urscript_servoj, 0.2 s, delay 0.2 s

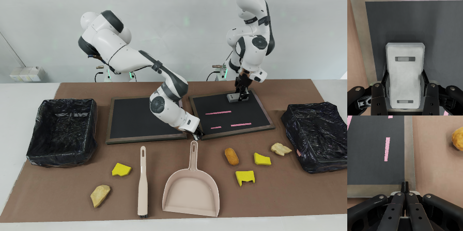R joints -2 46 44 -94 8 146 -77, 568 100 31, -9 61 -79, 99 15 0, 0. L joints 10 -33 -31 -167 -26 137 -93, 319 335 33, 2 -2 -100, 99 14 2, 49. Camera 1092 -55 889, -60 1 -80, 2 100 0
servoj([-0.0318, 0.8004, 0.7605, -1.6387, 0.1445, 2.5452, -1.3414]) # right
rq_move(254) # right
servoj([0.1695, -0.5785, -0.5412, -2.9124, -0.4464, 2.3900, -1.6180]) # left
rq_move(113) # left

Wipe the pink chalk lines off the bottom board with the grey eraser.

servoj([-0.0268, 0.8085, 0.7537, -1.6359, 0.1394, 2.5469, -1.3426]) # right
rq_move(255) # right
servoj([0.1175, -0.4614, -0.6959, -2.8134, -0.4913, 2.4264, -1.8144]) # left
rq_move(230) # left
